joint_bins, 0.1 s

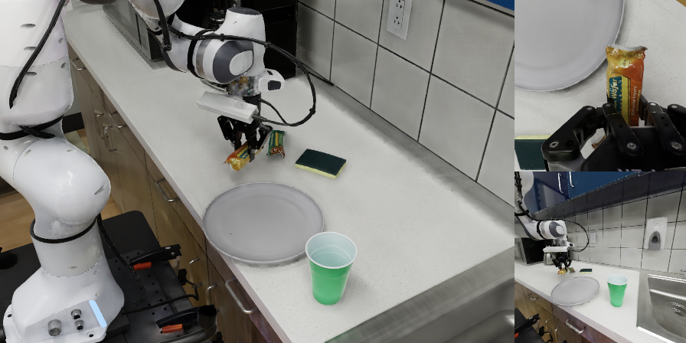R joints 20 6 4 -138 -2 141 -10, 443 187 68, -4 -4 -100, -53 85 -1, 33. Camera -30 -799 818, 37 72 -59, 89 -46 -1

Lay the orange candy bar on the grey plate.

125 118 122 116 126 130 107 0
